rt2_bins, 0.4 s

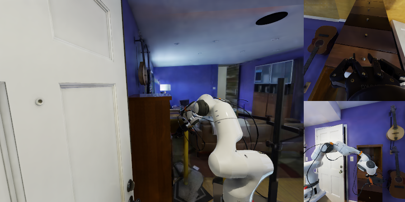R 595 440 -444, -12 69 -72, -91 -36 -19, 51. Camera -611 124 108, 89 43 -14, 43 -90 -4

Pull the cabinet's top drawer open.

0 128 128 127 128 128 127 107
